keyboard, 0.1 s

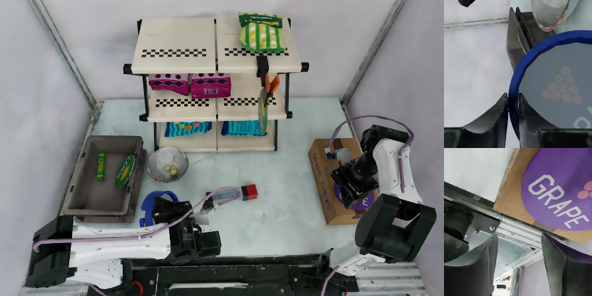R 407 775 335, -12 99 -9, 87 15 46, 49. L -171 729 311, -25 32 91, 14 95 -29, 10. Camera 925, 1 83 56, 100 -1 0

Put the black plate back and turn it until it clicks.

L> a2 f2 w1 i1 q2 l4 x10
